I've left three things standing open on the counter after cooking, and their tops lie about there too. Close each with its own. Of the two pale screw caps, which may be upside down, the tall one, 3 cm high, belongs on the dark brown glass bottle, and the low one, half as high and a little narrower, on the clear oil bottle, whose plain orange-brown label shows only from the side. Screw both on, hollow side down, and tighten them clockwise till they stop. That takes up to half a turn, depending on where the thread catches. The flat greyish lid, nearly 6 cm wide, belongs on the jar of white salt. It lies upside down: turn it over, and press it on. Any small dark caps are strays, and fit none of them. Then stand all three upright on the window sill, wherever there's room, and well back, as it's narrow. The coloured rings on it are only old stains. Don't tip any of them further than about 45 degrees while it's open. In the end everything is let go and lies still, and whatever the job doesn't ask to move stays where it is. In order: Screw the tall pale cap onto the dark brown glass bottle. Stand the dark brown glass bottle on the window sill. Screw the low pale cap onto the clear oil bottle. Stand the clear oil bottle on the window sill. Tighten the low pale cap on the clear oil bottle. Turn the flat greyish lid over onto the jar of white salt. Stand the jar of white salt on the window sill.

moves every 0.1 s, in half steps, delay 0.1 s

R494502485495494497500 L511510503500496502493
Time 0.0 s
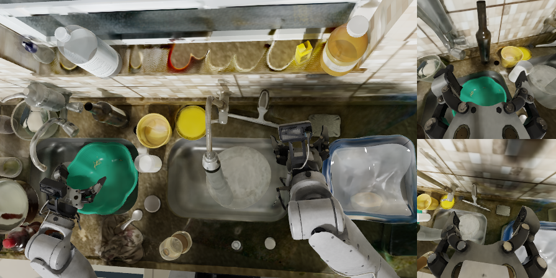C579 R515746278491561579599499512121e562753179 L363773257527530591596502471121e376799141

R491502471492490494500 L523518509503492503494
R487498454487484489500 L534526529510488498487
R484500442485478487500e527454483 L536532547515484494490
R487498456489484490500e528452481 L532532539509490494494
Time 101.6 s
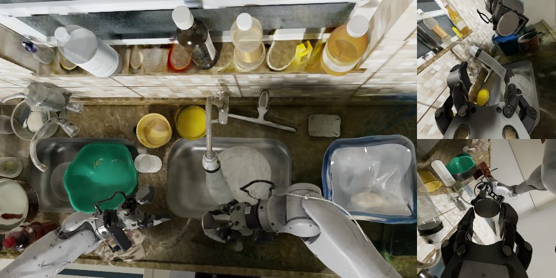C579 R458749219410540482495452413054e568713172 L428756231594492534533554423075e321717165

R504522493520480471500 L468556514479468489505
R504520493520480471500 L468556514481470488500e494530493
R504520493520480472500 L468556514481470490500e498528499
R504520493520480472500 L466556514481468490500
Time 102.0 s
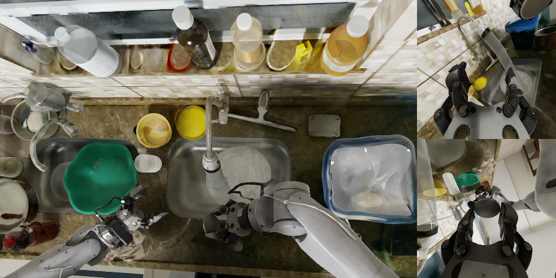C579 R460754217424561478499465407054e564708176 L420767235582491556555541427080e319722163

R505520495520480471500e476484520 L470556511481470490500
R504520493520480471500e476486520 L474556511481472490500
R502522493518480473500 L474554512481470488500
R504524493518480473500 L472554513481470488500
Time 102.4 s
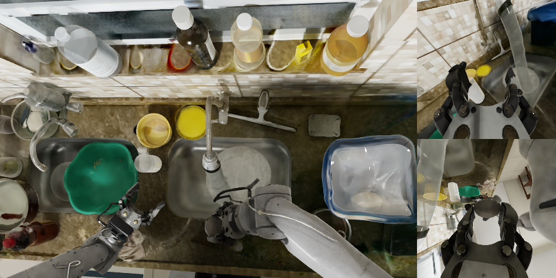C579 R461759216442578478507477403054e559704180 L413778239565494575574527438080e321726167

R504522491520478472500 L472556511481472490500
R505522488520478471500 L470556513483470490505
R505522488518478471500 L470558513483470490505
R504522491518480473500 L472556513483472490500e508544506
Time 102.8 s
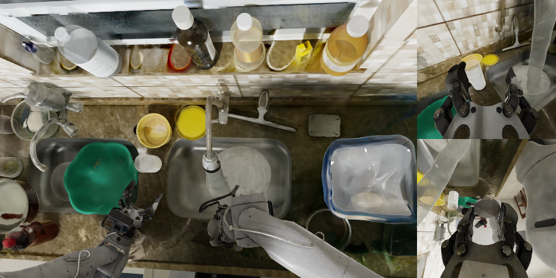C579 R463764214462591482517488402054e552699183 L406789243546501589588514454082e323733172

R502520491517484477500 L476548512485476491500e506540501
R502514491512486483500 L480536509488482495500
R504514493510488483500 L485528508491486496500
R505514495510488483500 L485522508495488495500
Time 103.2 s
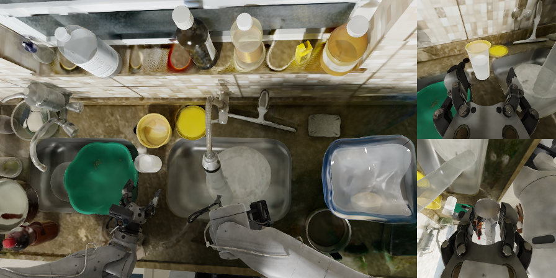C579 R464767213478597489526495404054e547695185 L401798245531508595595505468084e324740173

R503512495509488485500 L489520507495490495500
R501510496507492488500 L489516507495490497500
R501506498506494492500 L495508503498494499500
R503508497508492490500 L497508503498496499500
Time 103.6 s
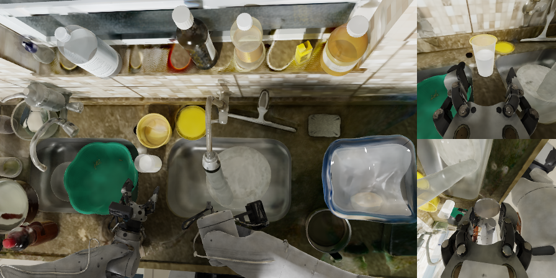C579 R464770212488599493532497405054e543692186 L399802246525511596597502475084e325742174

R503512497509490487500 L495508503
R502514493509490485500 L493508504500494498500
R505514495509490485500e466472496 L493508504498494499500
R503508497506492490500e473474492 L499506502
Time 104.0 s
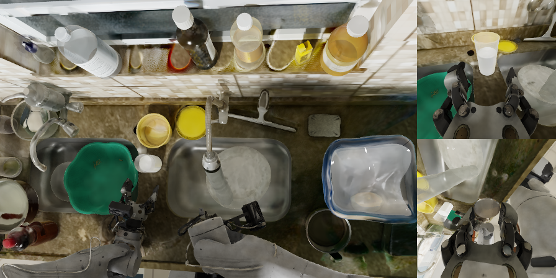C579 R465772211497600498538500407054e539690186 L397804246522512597598500478084e326744174

R504502499503498495500
hold
hold
hold
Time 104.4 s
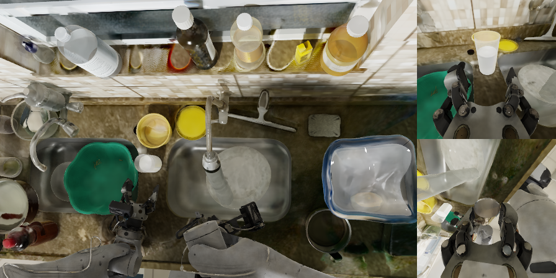C579 R465772211500600501540501408054e537687185 L397804247521513597598500479084e326744175

hold
L502500518
L508502533
L511500547
L511500547
L508498541
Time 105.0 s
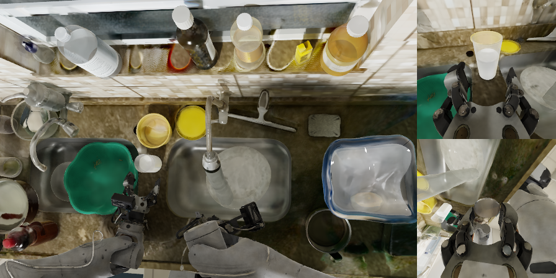C579 R465772211500600500540501408054e537687185 L399806253521513597598500479084e328745178

L508498533
L505498519
L504498517
L504500517
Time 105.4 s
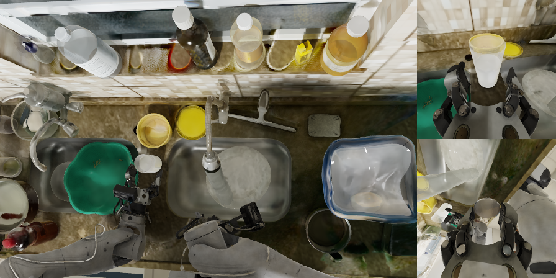C579 R465772211500600500539501408054e537687185 L400806259521513597598501479084e330745180

L504498517
L504498516
L504498517
L504498517
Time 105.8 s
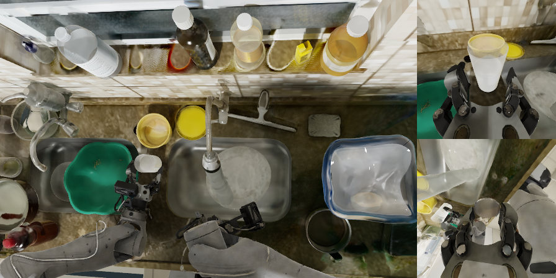C579 R465772211500600500539501408054e537687185 L400807262521513597598501479084e331745182

L503498514
L502498508502500500460
L503498503502500500460
L502498500500500498460
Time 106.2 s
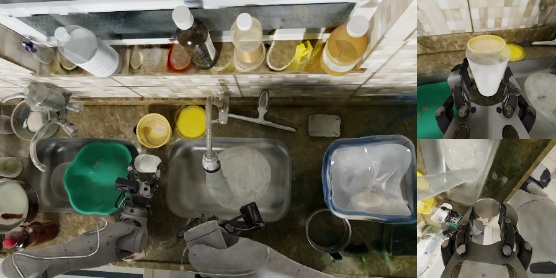C579 R465772211500600500539501408054e537687185 L401806264521512597598501479067e332746183

L500500500500500498460
L500500500500500500460
L500500500500500500460
hold
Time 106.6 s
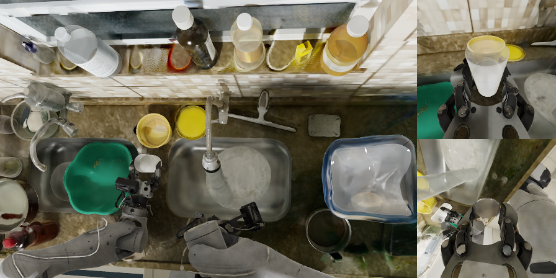C579 R465772211500600500539501408054e537687185 L401806264521512597598500479062e332745183

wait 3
L500482500
L500466500
L513446485502508500490
L526434471504516499490
L521448474502512500490
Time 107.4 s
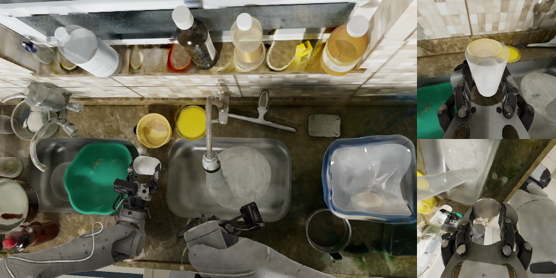C579 R465772211500600500539501408054e537687185 L403801261524514596597500476062e330742181

L525474467502516500490
Re493490496 L537492450504524499490
Re492490494 L538498445502524500490
L536498446502524500490
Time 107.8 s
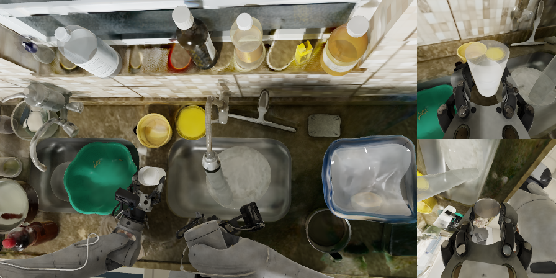C579 R465772211499600500539501408054e536687185 L409797252537513592593500462062e327738178

L540496445502526500490
L537498448500524500490e489500482
L537496448502524500490e489502480
L538498445501524498490
